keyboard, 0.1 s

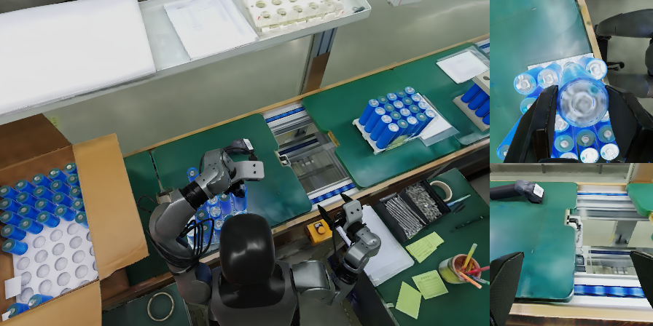R 271 903 345, -43 28 86, 90 3 44, 82. L -16 776 336, 33 94 -1, 4 -3 -100, 37. Camera 1059, -1 88 48, 100 1 0

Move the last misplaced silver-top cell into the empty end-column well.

L> f7 e2 x16
